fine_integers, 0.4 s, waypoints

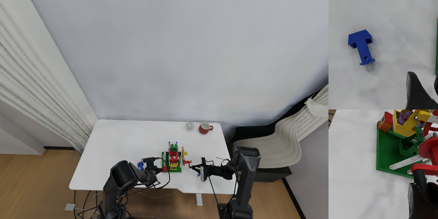R 271 -165 109, 31 77 -56, 86 2 50, 12. L 257 128 117, 52 2 -86, 15 -99 6, 23. Camera -63 62 1103, 66 -1 -75, 1 -100 2
27083,-16484,10873,-15617,-20452,-13190,1224,25662,12777,11746,29978,2512,8357,2310

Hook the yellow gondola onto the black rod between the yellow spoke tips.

28013,-16406,14519,-15502,-20472,-13182,0,23549,18396,6819,30707,7425,8176,2420
